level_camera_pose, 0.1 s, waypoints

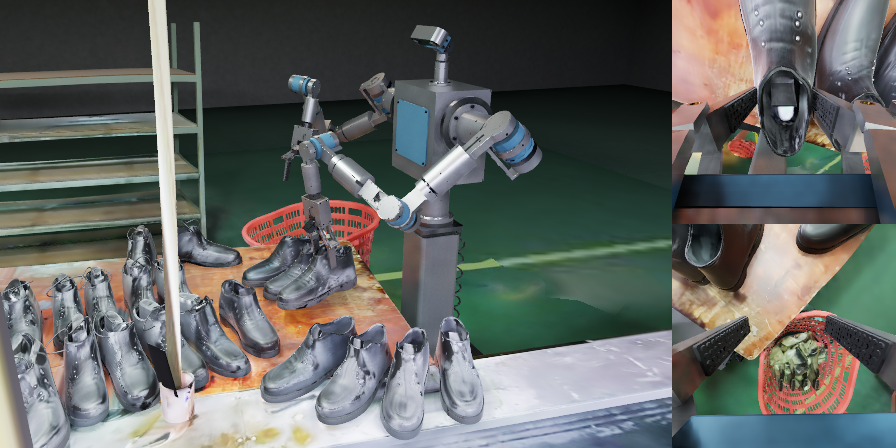R -145 643 2172, -19 98 -11, -82 -10 56, 92. L -32 750 1722, 14 98 11, -62 0 78, 65. Camera 887, 0 34 94, 100 0 0
R464661793481598489418490556092 L492688681514598511438500578065

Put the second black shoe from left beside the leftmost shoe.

L492687681513599511438499579024
